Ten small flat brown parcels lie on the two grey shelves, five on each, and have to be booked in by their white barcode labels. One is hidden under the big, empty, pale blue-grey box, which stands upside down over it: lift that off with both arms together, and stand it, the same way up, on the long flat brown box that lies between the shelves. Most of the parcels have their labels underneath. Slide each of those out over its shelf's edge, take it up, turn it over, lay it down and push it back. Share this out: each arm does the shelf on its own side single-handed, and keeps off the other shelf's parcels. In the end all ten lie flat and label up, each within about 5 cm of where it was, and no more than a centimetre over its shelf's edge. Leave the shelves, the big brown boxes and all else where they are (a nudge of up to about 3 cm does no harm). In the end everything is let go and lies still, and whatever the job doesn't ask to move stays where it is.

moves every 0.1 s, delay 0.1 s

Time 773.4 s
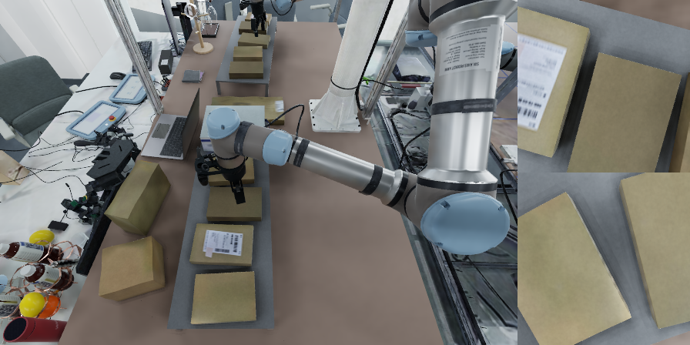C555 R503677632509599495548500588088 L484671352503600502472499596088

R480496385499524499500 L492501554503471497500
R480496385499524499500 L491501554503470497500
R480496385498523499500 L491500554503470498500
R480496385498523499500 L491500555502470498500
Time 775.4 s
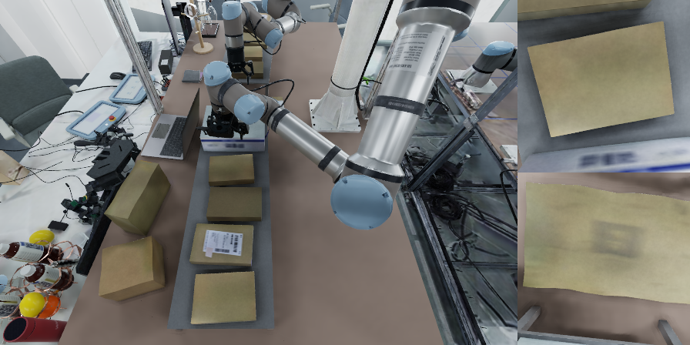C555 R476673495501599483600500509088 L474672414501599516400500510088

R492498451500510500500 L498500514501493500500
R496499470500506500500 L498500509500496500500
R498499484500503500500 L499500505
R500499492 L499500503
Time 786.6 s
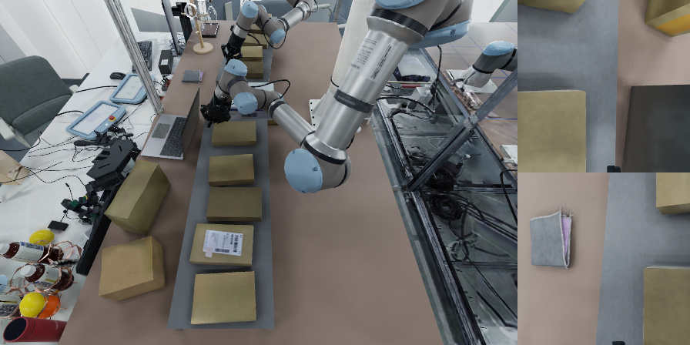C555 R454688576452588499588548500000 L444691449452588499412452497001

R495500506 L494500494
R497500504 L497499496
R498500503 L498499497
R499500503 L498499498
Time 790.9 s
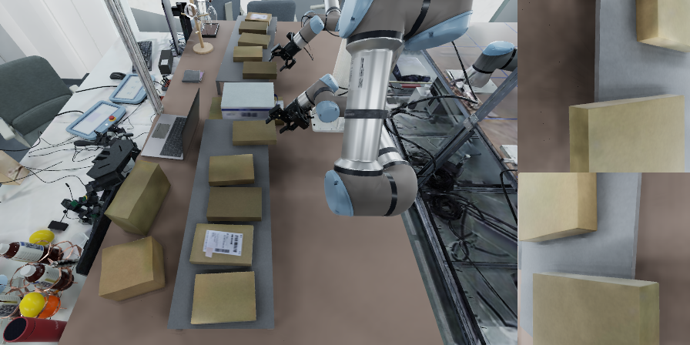C555 R522695578432574502574568498087 L516695449432574498426432498088

R501506499 L501505501
R501503499 L501502502
R501501498 L501501502
hold
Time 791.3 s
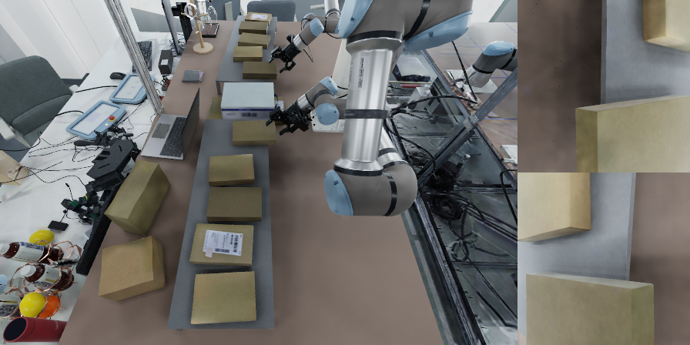C555 R522697578432573502573568498087 L516697449432573498427432498088

hold
hold
hold
hold
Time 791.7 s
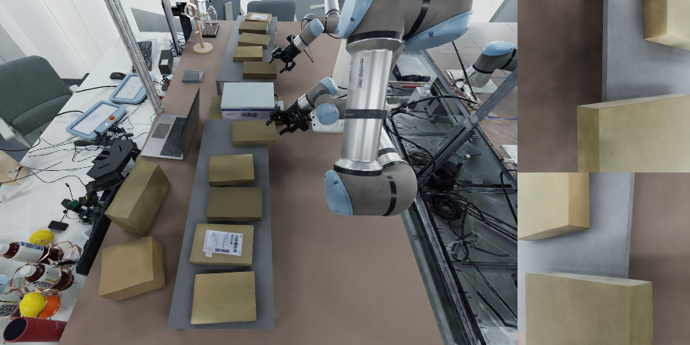C555 R522697577432573502573568498087 L516698449432573498427432498088

hold
R498504500500500504500 L498503500500500504500
R495508498500500508500 L496508501500500508500
R487514498500499513500 L488514501500500513500
R480518497500499517500 L481519502499499517500
R476518498500499517500 L478519501499499517500
R476516499500500516500 L478517500499500516500
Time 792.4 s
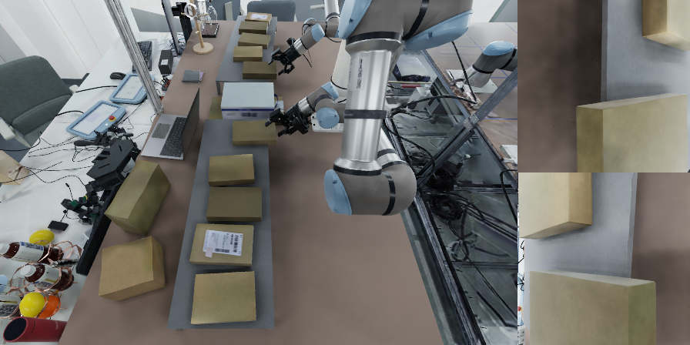C555 R520700576426567501567574499087 L514700449425567498433425498088

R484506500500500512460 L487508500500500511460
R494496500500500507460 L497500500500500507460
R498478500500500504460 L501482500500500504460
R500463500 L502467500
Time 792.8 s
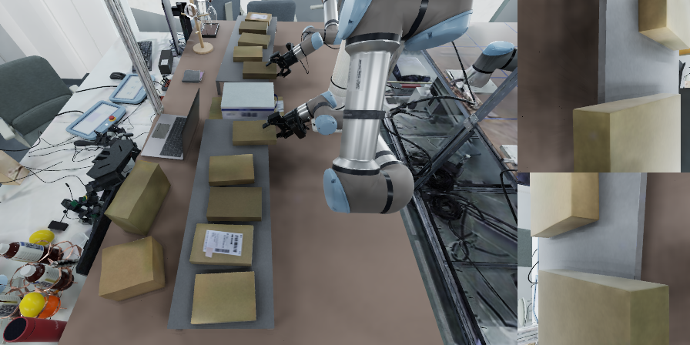C555 R515702576419558501558581499081 L510703450419558497442419498083

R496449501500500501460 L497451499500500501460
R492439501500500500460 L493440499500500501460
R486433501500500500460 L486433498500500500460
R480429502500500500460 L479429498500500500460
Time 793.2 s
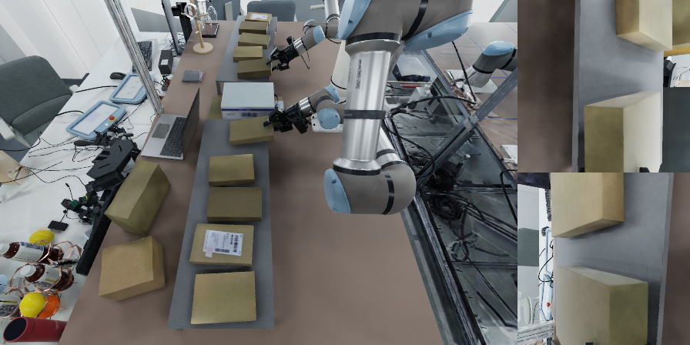C555 R515691576418558501558582499041 L510693450418557497443418498045

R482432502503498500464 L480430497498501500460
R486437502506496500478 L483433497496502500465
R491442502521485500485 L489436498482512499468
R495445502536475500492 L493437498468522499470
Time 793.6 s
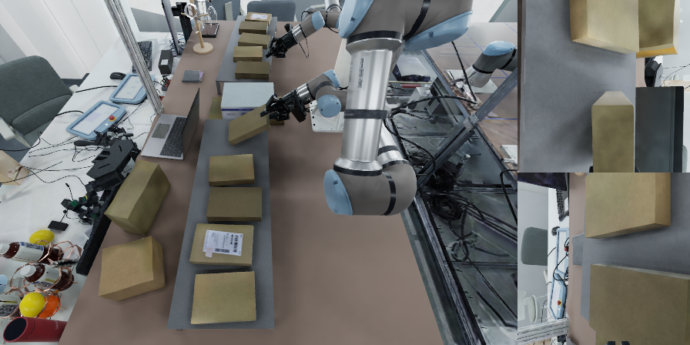C555 R511675576418558501558582502004 L506677450418557497443418500031

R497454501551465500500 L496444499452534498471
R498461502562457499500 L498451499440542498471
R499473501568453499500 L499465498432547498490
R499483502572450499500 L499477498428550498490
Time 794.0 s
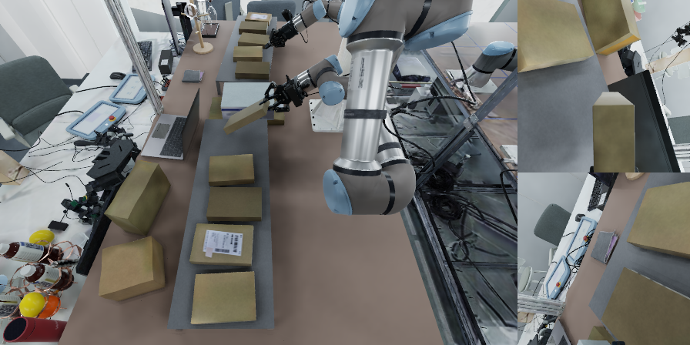C555 R510664576418557501552573545000 L505663450418557497447426540030

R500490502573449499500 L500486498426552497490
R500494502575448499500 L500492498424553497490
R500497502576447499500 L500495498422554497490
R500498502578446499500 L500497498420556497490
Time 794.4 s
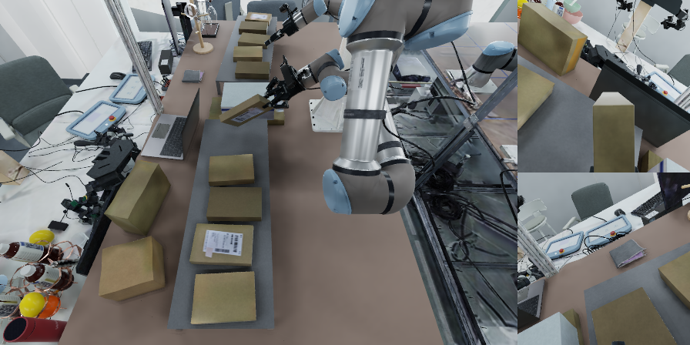C555 R510661576418557501524532592000 L505659449418557497473465590030

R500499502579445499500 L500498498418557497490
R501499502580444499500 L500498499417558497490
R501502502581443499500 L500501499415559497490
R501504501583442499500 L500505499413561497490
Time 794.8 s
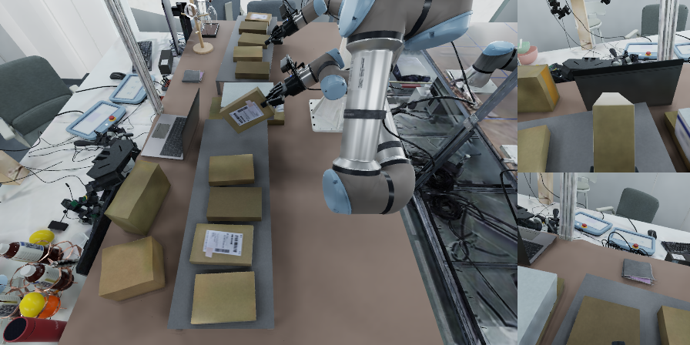C555 R510661577418557502484475596000 L505659449418557497512522597030

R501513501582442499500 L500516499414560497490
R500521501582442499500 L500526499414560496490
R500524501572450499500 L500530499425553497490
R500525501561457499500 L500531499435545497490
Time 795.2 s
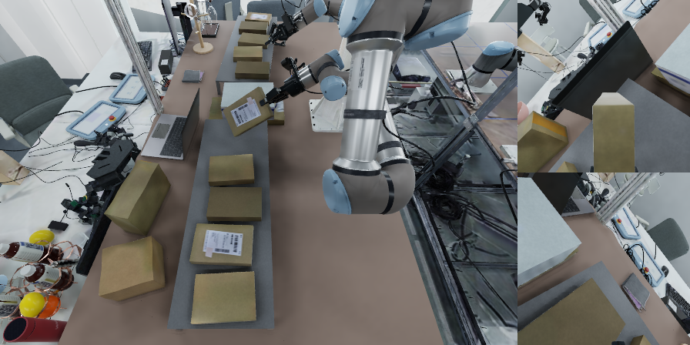C555 R510662577418557501452431554000 L505661449418557497545568558030

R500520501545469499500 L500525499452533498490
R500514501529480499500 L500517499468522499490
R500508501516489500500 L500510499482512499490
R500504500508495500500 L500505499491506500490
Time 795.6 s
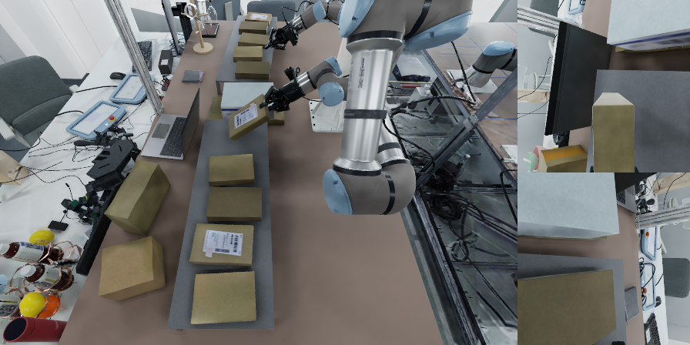C555 R510667577418557501443418507000 L505667449418557497557582509030

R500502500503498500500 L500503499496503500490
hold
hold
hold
